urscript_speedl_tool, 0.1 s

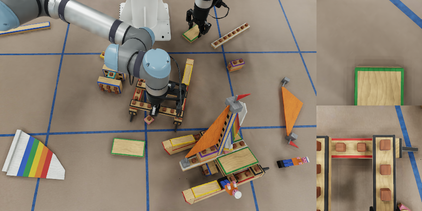R 30 764 329, 3 100 -1, -21 -1 -98, 32. L 231 806 786, 0 100 -1, 67 0 -74, 64. Camera 816, 4 91 41, 100 -5 0

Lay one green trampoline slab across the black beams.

speedl(in_tool([0.000, 0.001, 0.010, 0.00, 0.00, 0.00]), a=5) # right
rq_move(255) # right
speedl(in_tool([0.000, 0.000, 0.000, 0.00, 0.00, 0.00]), a=5) # left
rq_move(185) # left
